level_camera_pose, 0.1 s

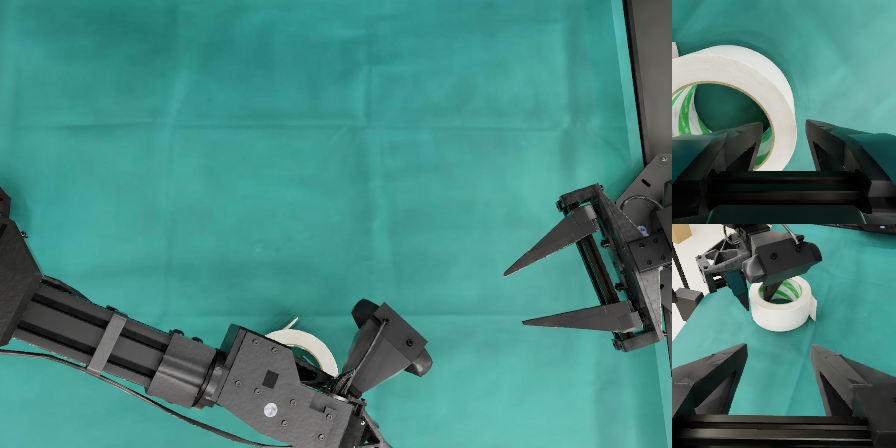R 198 601 64, -92 26 -30, -31 1 95, 44. L 2 737 -49, -1 100 0, 75 0 -67, 33. Camera 780, 3 98 21, 100 -3 0
R550650266408526470469501595044 L501684238499600500575500433033

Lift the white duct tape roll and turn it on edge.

R549650266408526470469501595046 L501685238499600500575500433032
